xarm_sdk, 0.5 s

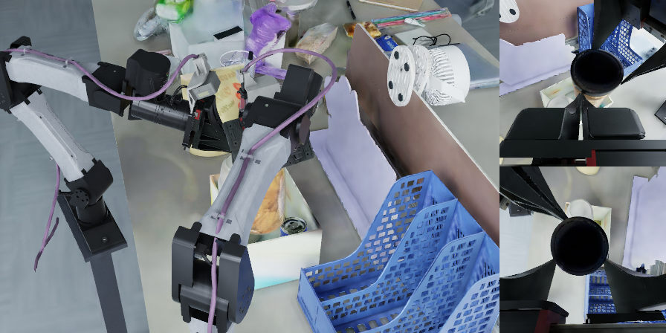R 257 -19 303, 12 73 -67, 99 -11 5, 85. L 239 63 293, 76 -61 -23, -63 -78 0, 0. Camera -184 -772 1034, 37 67 -65, 88 -48 0
right.set_servo_cartesian([257.2, -19.2, 302.9, 175.7, -47.8, 86.8])
right.set_gripper_position(833)
left.set_servo_cartesian([238.5, 63.4, 292.7, -179.5, -76.4, -39.4])
left.set_gripper_position(0)

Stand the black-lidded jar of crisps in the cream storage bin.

right.set_servo_cartesian([231.3, -3.1, 294.6, 180.2, -50.7, 88.3])
right.set_gripper_position(778)
left.set_servo_cartesian([225.0, 43.4, 291.6, -196.7, -78.1, -27.1])
